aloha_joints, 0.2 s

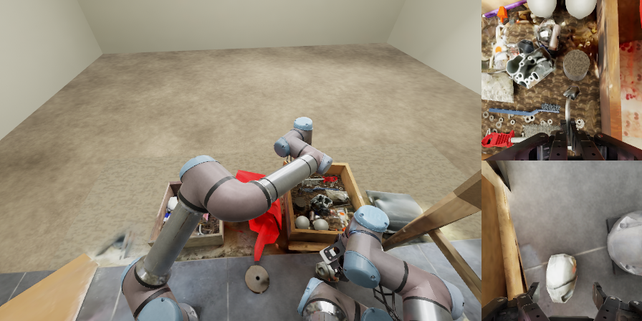R joints 61 -136 146 -96 -92 -108, 198 -266 119, -8 2 -100, -98 17 9, 74. L joints 44 -44 57 -106 -100 -43, 623 -213 119, -8 -17 -98, 3 98 -17, 6. Camera -47 60 922, 69 4 -72, 4 -100 -2
[0.771, -0.765, 0.990, -1.848, -1.749, -0.754, 0.07, 1.073, -2.369, 2.554, -1.671, -1.609, -1.881, 0.84]

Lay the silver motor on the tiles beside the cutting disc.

[0.729, -0.706, 0.902, -1.731, -1.625, -0.788, 0.00, 1.073, -2.369, 2.554, -1.671, -1.609, -1.881, 0.85]
